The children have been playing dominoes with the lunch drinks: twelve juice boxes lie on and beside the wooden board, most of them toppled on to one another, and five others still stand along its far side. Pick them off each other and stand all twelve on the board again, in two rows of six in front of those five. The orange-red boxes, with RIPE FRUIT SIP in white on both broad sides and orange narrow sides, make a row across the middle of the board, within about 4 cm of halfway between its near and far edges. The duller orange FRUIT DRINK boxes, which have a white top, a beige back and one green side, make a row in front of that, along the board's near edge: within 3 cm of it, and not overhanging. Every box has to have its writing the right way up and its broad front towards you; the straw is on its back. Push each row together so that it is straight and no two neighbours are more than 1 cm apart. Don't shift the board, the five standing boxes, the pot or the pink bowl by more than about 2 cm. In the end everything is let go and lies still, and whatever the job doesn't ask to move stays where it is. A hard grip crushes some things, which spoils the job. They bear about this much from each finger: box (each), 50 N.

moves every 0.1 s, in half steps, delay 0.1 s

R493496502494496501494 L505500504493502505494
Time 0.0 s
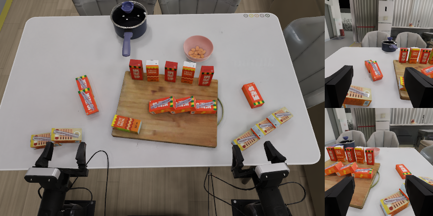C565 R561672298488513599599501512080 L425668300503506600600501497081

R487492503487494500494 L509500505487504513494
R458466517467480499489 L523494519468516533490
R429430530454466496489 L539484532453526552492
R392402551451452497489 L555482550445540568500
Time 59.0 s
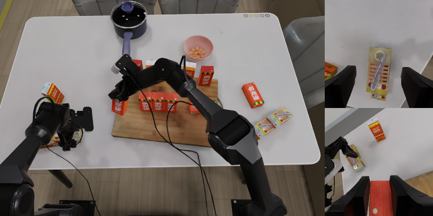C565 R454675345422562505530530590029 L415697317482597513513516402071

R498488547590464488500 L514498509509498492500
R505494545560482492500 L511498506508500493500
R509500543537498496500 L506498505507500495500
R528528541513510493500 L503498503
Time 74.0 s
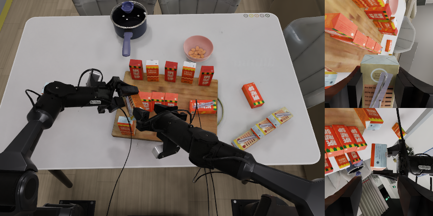C565 R485652320439549562422451462054 L474665337580553528547416527043

R509506505497506497500 L521464512498494480500
R509506505 L519460508501496483500
R509504505 L519460505501498483500
R509504505 L519460505503498484500
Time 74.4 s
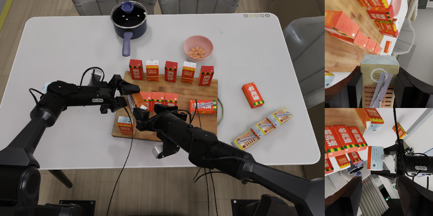C565 R485652320439549563421451462054 L475666338580553529544416532043

R507504503 L519460505503498484500
R505504504 L516466503501498486500
R503502503 L513474500502500488500
L508484496501500493500
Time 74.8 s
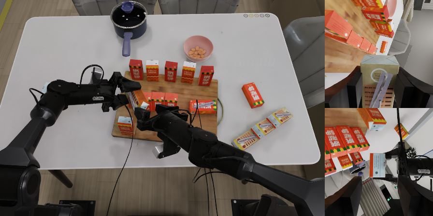C565 R486653320441550563420452464054 L476663339582549530540414532043

L507488495
L504492495
L501494496
L500496497
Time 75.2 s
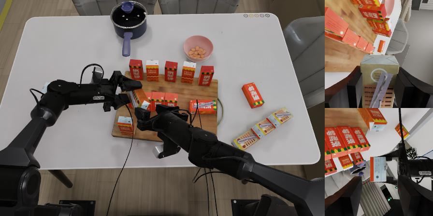C565 R486653320441551563420452464054 L477661339583547530538413532043

hold
hold
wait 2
R490506512
R480512525500502497500
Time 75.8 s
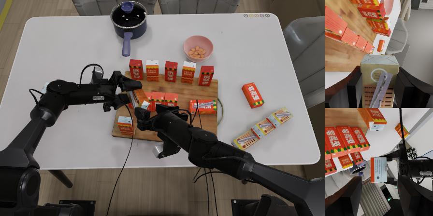C565 R486653321441551563420452465054 L477661339583547530538413531043

R468524539498502496500
R464530548498504493500
R473524540499502494494
R484512526501502496494
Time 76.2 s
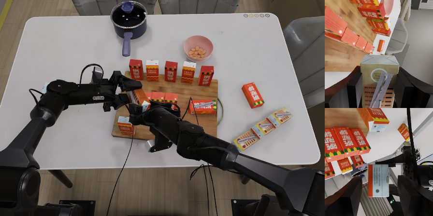C565 R481658326444554563418453467053 L477661339583547530538413531043

R496500515501500498489
R502494507503500500489
R505492504503500500489
R505492504502500501489
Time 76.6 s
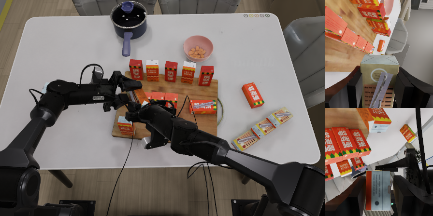C565 R479660328445555563417454468038 L477661339583547530538413531043

R505492504503500500489
R503490503504498501489
R502490501503500503489 L496500499500500500529
R503490500503498503489 L491498498500498500529
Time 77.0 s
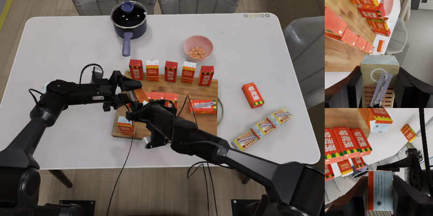C565 R479660329446555563417455468029 L477660339583547531538413531049

R504492498496504505494 L458488492506488502517
R507494498488510508494 L424480482509478505500
R516504493468528518494 L396488501524480525500
R526510487450546524505 L386504523534486543500
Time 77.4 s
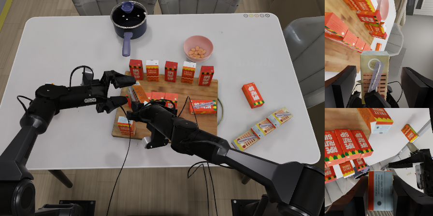C565 R480662328447557563416452473029 L470655338580545539536411529071

R530520476431560531500 L362534556542500572494
R527528463419566537500 L339552583545508593494
R515530453411568543500 L322562592539512601489
R508526449408568546500 L312574589530512602489
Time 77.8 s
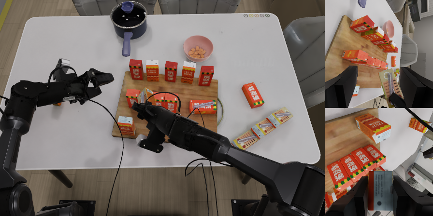C565 R485666324457572555424439521029 L450656344563559550565424507064

R497516453408570549500 L305578576520512596493
R489508460410570553500 L299576566512514593500
R480506476412574555500 L298574552503514588500
R473510489412576555500 L295572543500514585500
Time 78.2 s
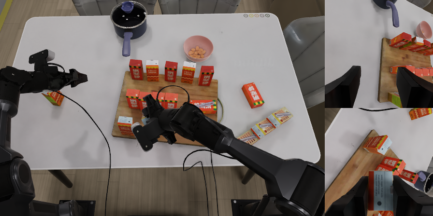C565 R486669317456583534458447574029 L423667354537578551592462492055

R467540506415574544500 L303570530497512577500
R461570520417570536500 L312564522493512572500
R459588516432552520500 L355546516494508555500
R460592508447534508500 L395526512497504542500
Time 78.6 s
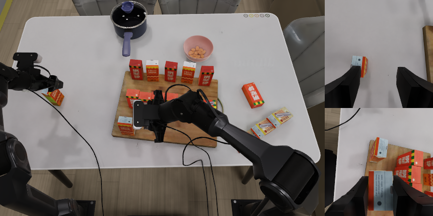C565 R483677319450585518501480598029 L397679356514589543598493484055

R465560502471516504500 L439512512501502527500
R470528502488508506500 L466504511503500515500
R478500498494506508500 L471500510504500514500
R481486495495506509500 L471500510504500514500
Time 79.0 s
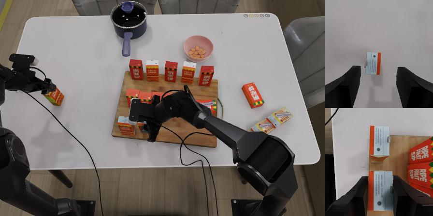C565 R480690321454588510510494599029 L391681356509591541598499482055

R484484492495504509500 L473500511506500515500
R485486490494504508500 L471500513506498515500
R486486489494504508500 L470500512506498515500
R484486487494504508500 L470500512506498515500
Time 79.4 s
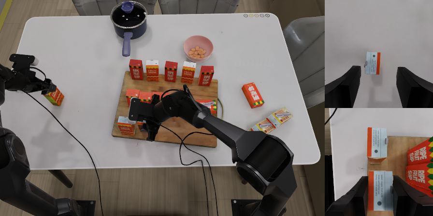C565 R479690322453588510510494599029 L391681356509591540598499482055

R488488490494504508500 L473500511504498514500
R491488492495502506500 L478500508502498510500
R492490494 L486500504502498507500
R497492495 L493498505
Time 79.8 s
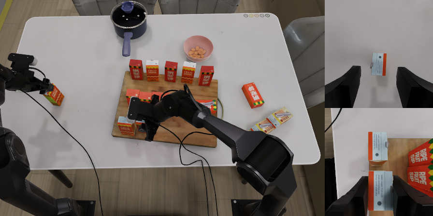C565 R478689321451587509513496599029 L388682357504591542598504482055

R501496496 L497498503
R501498496
R501498496
hold
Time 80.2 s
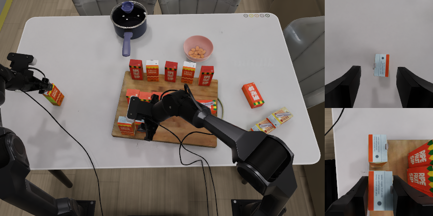C565 R477688321450586509513497599029 L387682357502590543598506482055

hold
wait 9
R493506499 L502514504497502497500
R484510497500498500500 L505530509494502495500
R477520500498496499500 L509558515488504493500
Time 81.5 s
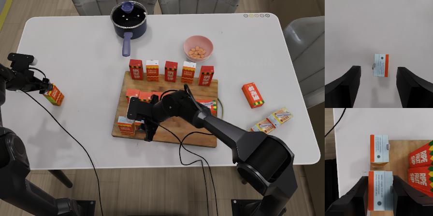C565 R477688320450586509512497599029 L387682357503591542598505482055

R473530504497496497500 L511580522484506492500
R481534505495498496500 L508572522486504491494
R489532504495500496500 L506556518489504494494
R495522503 L503528513495502496489
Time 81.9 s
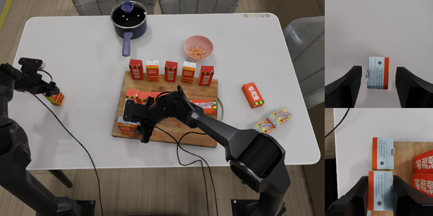C565 R474692320451587506510498599029 L389694359507594534598500480051

R496512505 L502510510498502499489
R496504505500502500526 L501500508501500498489
R499500504500502500526 L501498506501500498489
R508478506505504504515 L501498506500502497489
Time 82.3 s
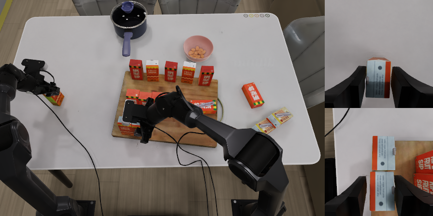C565 R474693320452587506510499599046 L389697360508594533598499480035

R516456508508506506500 L502498504498502499489
R544440525511518506500 L502478504504500501489
R567438541511528506500 L502456504510500503489
R608440564507546503500 L501426506519500505489
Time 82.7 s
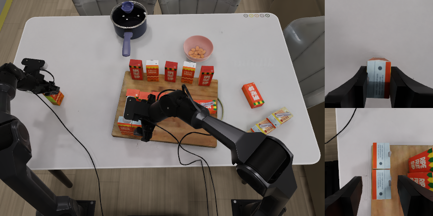C565 R476685321448585511514495599054 L389697361508594533598499480029

R633442577507560503500 L501398508526500509494
R657448576506570502500 L527402511524508509494
R667454571506576502500 L551420513519518508494
R677468558503580503500 L598426515519534508505
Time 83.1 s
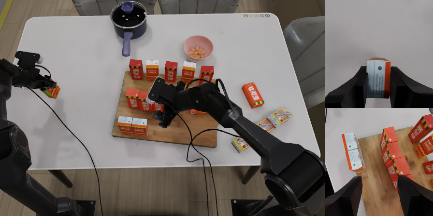C565 R496672330452583530544493589054 L391685362505591542597505478029

R683478551503582503500 L634420513519544508500
R677496539502578501500 L658416505519552508500
R669508529500574500500 L667416497519554508500
R623516523500554500500 L670424484521556506500
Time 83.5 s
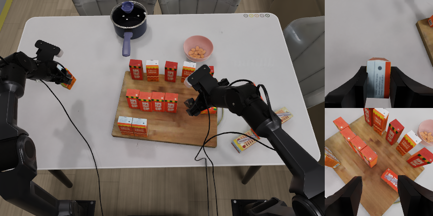C565 R524666336468582548578494562054 L412674364512587547589512455029

R582518520501536498500 L671430474519558505500
R543518520501520496500 L668438461517558504500
R526516519501510496500 L667442453517560504500
R518518519502506494500 L665450443517560504500
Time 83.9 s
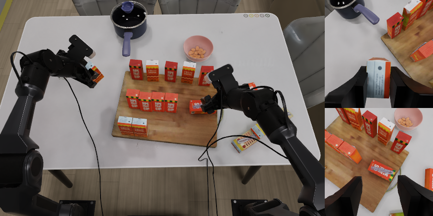C565 R535666336476582553589497546054 L440664360525584548568519430029

R516518518502504494500 L664454435515560504500
R515518517502504494500 L660464424513562503500
R513518519502502494500 L657468414513562503500
R511516514 L651474406514562501500
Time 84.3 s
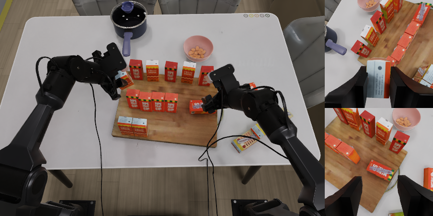C565 R536666337477581553589496545054 L468659348539582541539526411029

R507514511 L647482398513564500500
R503510505 L638492390510562500500
R502506504 L632498385507562501500
L599518403500550503500
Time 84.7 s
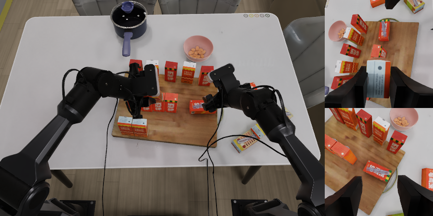C565 R537668339479581554590494544054 L492657331550582529503531405029

L569538422493538505500
L518580458481516513500
L483616486471502520500
L464638497464494525500
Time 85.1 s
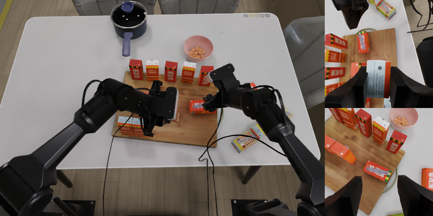C565 R537668339479582554590494544054 L501664318550585515483527405029

L456644497461490525500
L461618497467490522500
L468594495472492516500
R497502495497500500500 L482554500485494509500
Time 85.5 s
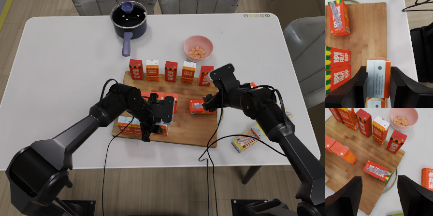C565 R537668339479582554590494544054 L495685318537593500484507401029

R493504489494498501500 L491528505493496505500
R492504491 L496512505
R495504491 L496508502
R493502492 L496506502
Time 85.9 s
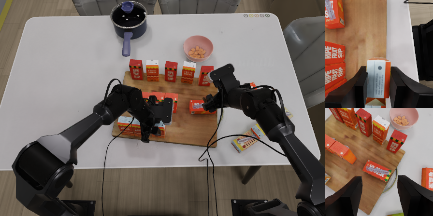C565 R537668339479582553590494544054 L494690318535594498486503401029

R493502492 L494506501
R493502492 L496506499
R493502492 L494506501
R497500495 L496506499
R495500496 L497504500
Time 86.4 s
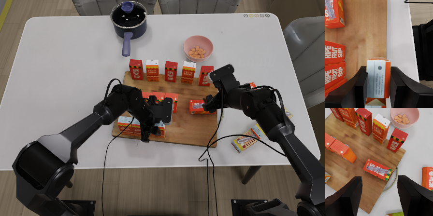C565 R538669338479583552589494544054 L493690319535594498486503401029

R496498499
R497498500
hold
hold
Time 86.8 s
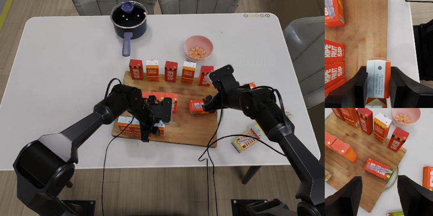C565 R537669338479583552589495545054 L493691319535594498486503401029

hold
R497502503500494497514 L491500498
R496508505497488495514 L484502500499496502500
R488530511493464484507 L479510501496494502500
R483548515487442474500 L476516498495494503500
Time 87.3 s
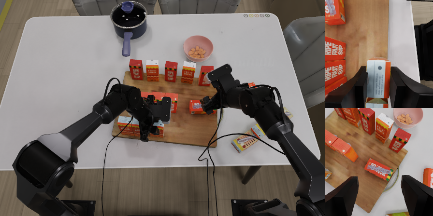C565 R536670338478584550587494549067 L492691319534594498488502401029

R478566521487418469500 L481514498
R478574524488404467500 L491514495496500502500
R477578522491396472500 L497508495
R476578517492394478500 L497508495
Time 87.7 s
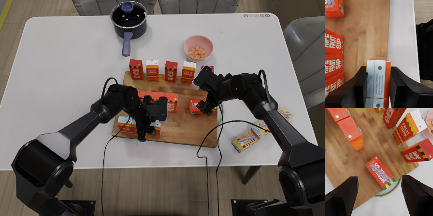C565 R532681342473591533553486583068 L490692320533594497490500401029

R481562508493410487500 L497504495499502502526
R487546500492428494500 L497502495500502500526
R493522492493458499500 L494478498507500498515
R499504486493480502500 L490456500513500493500
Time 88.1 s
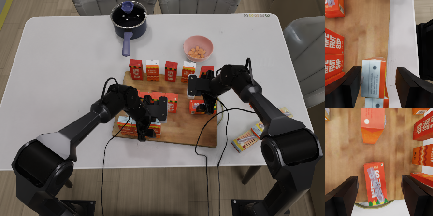C565 R529693347469594516506485599068 L490692320533594497490500401053

R501494483495494503500 L479448501527504501500
R502490481495498503500 L470454502540508512500
R504490483495500503500 L463468504545512518500
R504490480493500502500 L466478501544516523500
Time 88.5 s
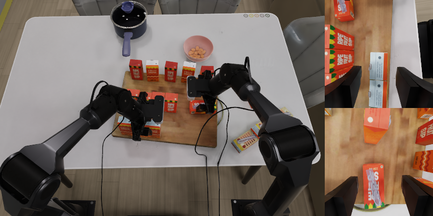C565 R529694347468594515500485599068 L486684320532594510487515402053

R505490484494500501500 L476490498527512517500
R505490491500502500500 L485500496512508510500
R502490494 L494504498506504505500
R502492494 L497506500505504504500
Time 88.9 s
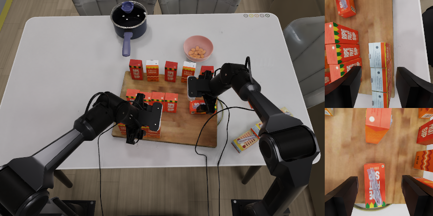C565 R529694347468594514500485599068 L482682319526594520480526405053

R503494493 L499504502
R503494493 L499504502
R502494494 L499504502
R502494494 L499504502
R502496494 L499504502
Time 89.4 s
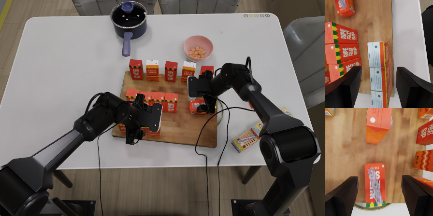C565 R529693346468594514500485599068 L482682319525595520479526406053

R501498496
hold
hold
hold
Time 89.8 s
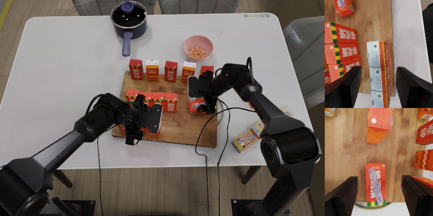C565 R529693346468594515501485599068 L482682319525595521478527406053

hold
hold
R497518497494498498500 L498490509510502500500
R493534499491496498500 L497478516519504502500
R486562499484496497500 L494438536549514506500
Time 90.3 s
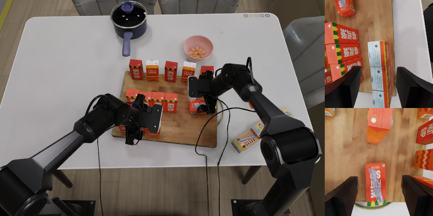C565 R530693346468594514501486599068 L482681320525594524477530407053

R482582500481494495500 L490400551576522508500
R480574502483494496494 L498374553596534511500
R482558500487494497494 L511362547605544516500
R486532501493496499489 L539388524600558522500
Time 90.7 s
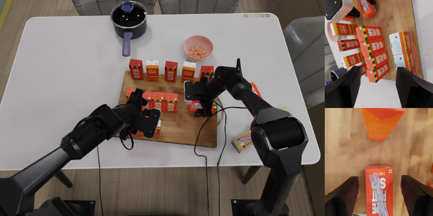C565 R528705346471595504500495600064 L480667326526579555462561431053

R490514502497496500489 L564414503594568527500
R492504501500498500489 L573458487571566527500
R492502501500498500489 L573490477551558526500
R492502501500498500489 L549500484530536517500
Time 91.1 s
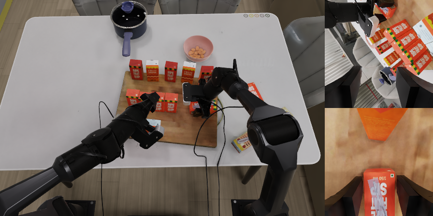C565 R528708346471596502499497600048 L488656326541553574435574483053

R493502502500498500489 L529498493516518508500
R493480502504498501489 L513496503507506503500
R494460501509498505489 L506498505
R496432505518500507489 L505500507
